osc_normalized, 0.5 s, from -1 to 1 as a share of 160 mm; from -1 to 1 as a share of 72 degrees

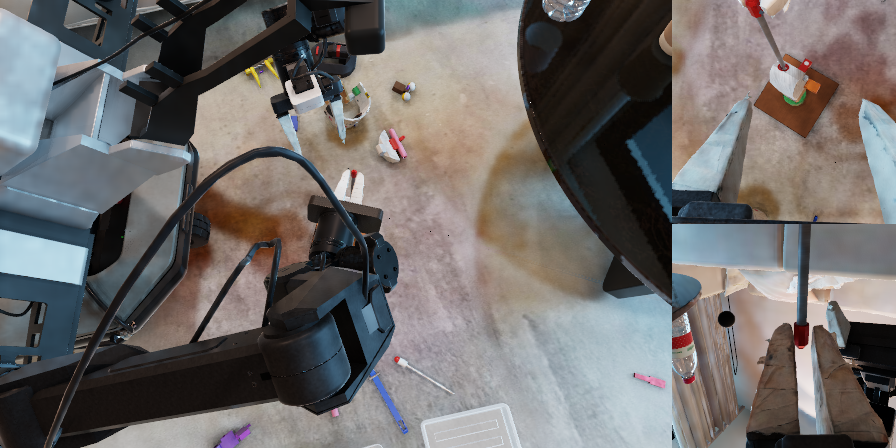R 323 -2 337, 21 95 -25, -98 22 0, 9. L 269 69 339, 28 -61 -74, -95 -31 -11, 69. Camera 298 -308 987, 0 33 -94, 100 0 0

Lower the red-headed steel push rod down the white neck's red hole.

[-0.014, -0.004, -0.102, -0.001, 0.001, 0.000, 1.00, 0.000, 0.000, 0.000, 0.000, 0.000, 0.000, -0.38]
